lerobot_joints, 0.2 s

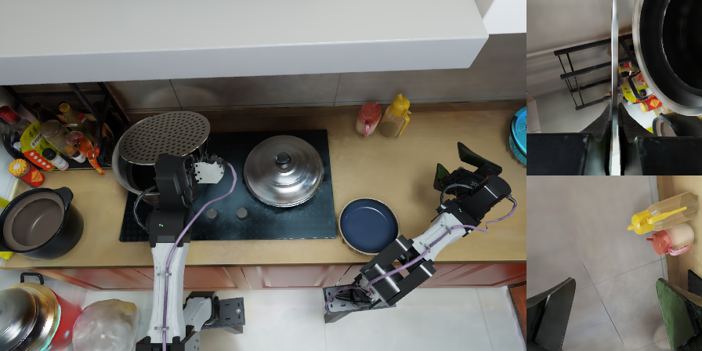R joints -60 80 55 5 -36 90, 309 -516 279, 89 -37 -28, -17 30 -94, 86. L joints -6 64 80 -39 -12 85, 343 262 400, 92 11 -38, -38 -4 -92, 4. Camera -127 23 1152, 46 0 -89, -11 -99 -5
{"right_j1.pos": -60.4, "right_j2.pos": 80.4, "right_j3.pos": 55.3, "right_j4.pos": 4.6, "right_j5.pos": -36.1, "right_j6.pos": 90.1, "right_grip.pos": 99, "left_j1.pos": -6.4, "left_j2.pos": 64.2, "left_j3.pos": 79.8, "left_j4.pos": -38.7, "left_j5.pos": -12.2, "left_j6.pos": 85.1, "left_grip.pos": 5}

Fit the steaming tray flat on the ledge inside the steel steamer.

{"right_j1.pos": -62.6, "right_j2.pos": 78.8, "right_j3.pos": 57.2, "right_j4.pos": 1.8, "right_j5.pos": -33.2, "right_j6.pos": 90.1, "right_grip.pos": 100, "left_j1.pos": -6.4, "left_j2.pos": 64.2, "left_j3.pos": 79.8, "left_j4.pos": -38.7, "left_j5.pos": -12.2, "left_j6.pos": 85.1, "left_grip.pos": 0}
